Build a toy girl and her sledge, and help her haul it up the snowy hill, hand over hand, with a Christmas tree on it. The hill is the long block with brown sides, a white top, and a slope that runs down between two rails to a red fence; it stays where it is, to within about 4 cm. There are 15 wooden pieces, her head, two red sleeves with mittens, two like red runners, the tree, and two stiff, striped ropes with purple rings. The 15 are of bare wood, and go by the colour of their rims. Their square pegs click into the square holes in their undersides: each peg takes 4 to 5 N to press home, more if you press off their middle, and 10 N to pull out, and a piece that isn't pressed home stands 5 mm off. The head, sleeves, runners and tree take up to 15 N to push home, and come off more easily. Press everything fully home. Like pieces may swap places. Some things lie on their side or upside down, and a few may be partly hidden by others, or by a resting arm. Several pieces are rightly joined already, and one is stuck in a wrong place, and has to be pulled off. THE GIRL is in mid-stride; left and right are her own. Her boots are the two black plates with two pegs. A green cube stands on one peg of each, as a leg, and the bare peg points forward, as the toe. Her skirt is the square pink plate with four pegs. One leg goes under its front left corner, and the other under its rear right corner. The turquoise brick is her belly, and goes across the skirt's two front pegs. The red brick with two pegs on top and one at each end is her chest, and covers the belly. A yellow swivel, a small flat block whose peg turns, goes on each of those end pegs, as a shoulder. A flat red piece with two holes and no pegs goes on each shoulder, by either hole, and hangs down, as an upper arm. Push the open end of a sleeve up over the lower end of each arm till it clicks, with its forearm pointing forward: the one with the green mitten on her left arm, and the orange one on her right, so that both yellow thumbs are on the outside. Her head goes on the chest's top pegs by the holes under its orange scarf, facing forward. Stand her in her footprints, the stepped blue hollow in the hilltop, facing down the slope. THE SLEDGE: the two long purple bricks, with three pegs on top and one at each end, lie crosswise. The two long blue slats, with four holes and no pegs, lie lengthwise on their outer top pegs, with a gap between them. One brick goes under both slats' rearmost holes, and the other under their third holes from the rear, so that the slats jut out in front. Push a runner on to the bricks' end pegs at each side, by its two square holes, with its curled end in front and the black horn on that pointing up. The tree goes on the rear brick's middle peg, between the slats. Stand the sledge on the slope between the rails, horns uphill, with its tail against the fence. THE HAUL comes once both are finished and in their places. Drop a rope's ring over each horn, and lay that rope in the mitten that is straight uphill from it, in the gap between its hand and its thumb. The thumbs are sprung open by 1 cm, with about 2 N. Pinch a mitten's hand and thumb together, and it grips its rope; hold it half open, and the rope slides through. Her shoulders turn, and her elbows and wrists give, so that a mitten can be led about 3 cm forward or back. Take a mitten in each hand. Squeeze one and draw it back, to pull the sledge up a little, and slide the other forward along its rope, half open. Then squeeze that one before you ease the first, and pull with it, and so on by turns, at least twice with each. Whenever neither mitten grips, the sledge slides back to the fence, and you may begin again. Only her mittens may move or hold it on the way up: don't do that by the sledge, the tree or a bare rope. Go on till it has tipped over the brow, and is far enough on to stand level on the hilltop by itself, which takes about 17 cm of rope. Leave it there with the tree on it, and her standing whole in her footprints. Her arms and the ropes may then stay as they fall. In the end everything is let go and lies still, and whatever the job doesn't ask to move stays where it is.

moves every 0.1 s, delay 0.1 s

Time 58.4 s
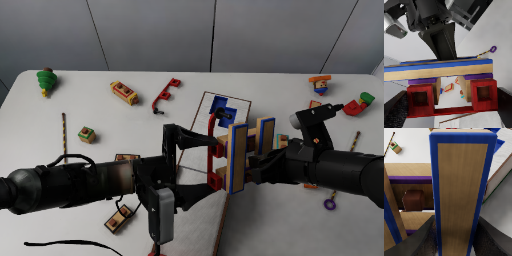C554 R534617317450569551585531542031 L513612309595519526500581441088

R491492493500498504490 L508507508499499501490
R487489491500497505490 L508510509499498502490
R483485489500496507490 L508511511498498502490
R479480488500495508490 L507510512499498503490
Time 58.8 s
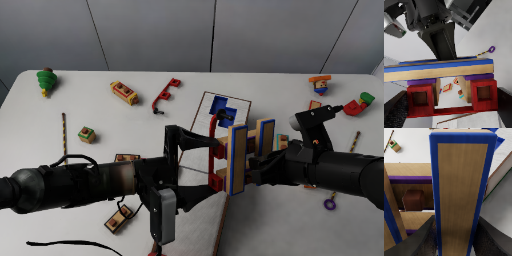C554 R534618316450570551585531542031 L514613309595520526500580440088

R478477487501494509490 L506511513499497503490
R477476487501494509490 L506511514499497504490
R477475486501493509490 L506512514499497504490
R476475486501493509490 L506512514499497504490
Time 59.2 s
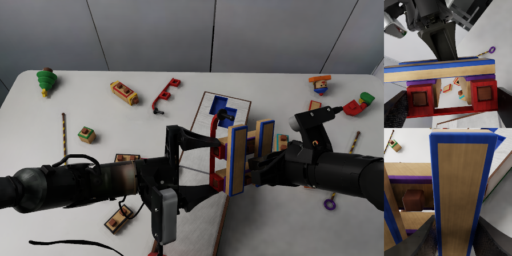C554 R534618316450570551585531541031 L514613309595520526500580440088

R476476486501493509490 L506512514499497504490
R484483492502496506490 L504506510500498502490
R493489498502498503490 L502500506501499501490
R497493500502499502490 L502499504501499500490
R501496503502500500490 L503497503502500500490
R500495503 L503497503
R500495502 L503497504
R499495502 L502497504
R499495502 L502497503
R499495502 L502497503
R499495502 L502498503
R499495502 L502498503
R499495502 L502497503
R499495502 L502497503
R499495502 L502497503
R499495502 L502497503
R499495502 L502498503
R499495502 L502498503
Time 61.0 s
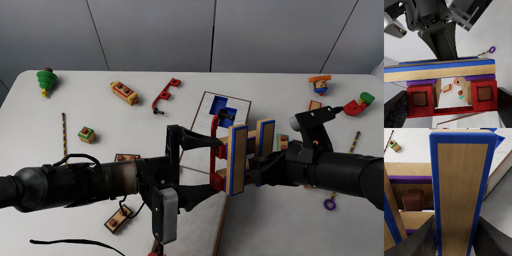C554 R534618316450570551586531541031 L514613309595520526499580440088

R499495501 L502498502
R499496501 L502498502
R499496501 L502498502
R499496501 L502498502
R499497500 L502499502
R499497500 L502499501
R499497500 L501499501
R499497500 L501499501
R499497500 L501499501
R499497500
R498497500
R499497500
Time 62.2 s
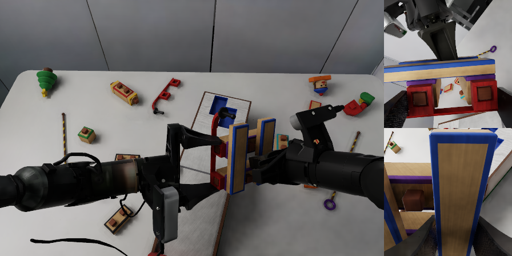C554 R535618317450570551586531541031 L515612309595520526500580441088

R499497500
R499498500
R498498499
R498498499
R498498499 L501500500500500499514
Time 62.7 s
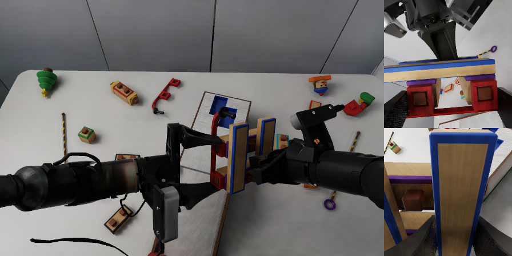C554 R535618317450570552586531542031 L515612310595519526500581441088

R498498499 L501500500500500499507
R499498499 L501500500500500499505
hold
hold
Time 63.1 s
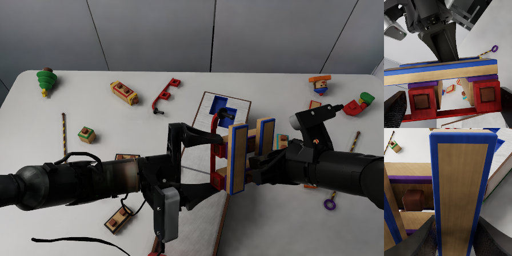C554 R534618317450570551585530543031 L515612309595519526499582443093

hold
hold
hold
hold
hold
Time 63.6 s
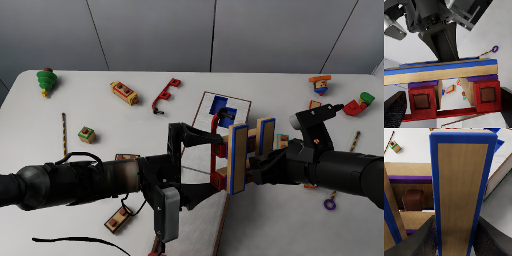C554 R535618317450569552585530543031 L515612310595519526500582443093

L495501498
L490500497
L483499495
L478499492
